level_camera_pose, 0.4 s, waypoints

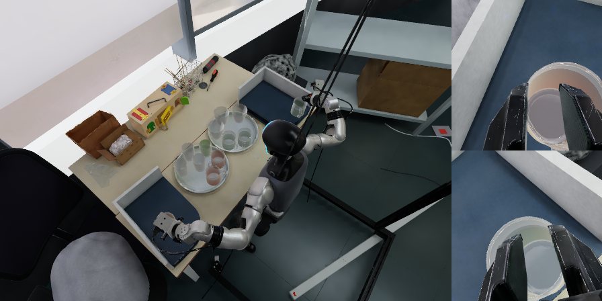R 406 988 926, -30 60 74, 94 3 35, 20. L -248 989 274, -71 60 37, 45 -3 89, 21. Camera 1164, 0 85 52, 100 0 0
R601747482470560574594503535020 L438747318429560537545497589021

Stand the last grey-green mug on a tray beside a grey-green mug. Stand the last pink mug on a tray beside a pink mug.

R605747482474560575595503531021 L437748316429560535543498590021
